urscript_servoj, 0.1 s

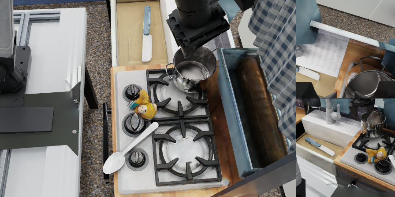R joints 3 111 84 -45 -6 -14, 392 26 230, 30 12 -95, 31 -95 -2, 34. Camera 280 -356 745, 4 46 -89, 100 -8 1
servoj([0.0482, 1.9307, 1.4604, -0.7894, -0.1046, -0.2452])
rq_move(138)

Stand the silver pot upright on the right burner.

servoj([0.0570, 1.9307, 1.3963, -0.7126, -0.0801, -0.2448])
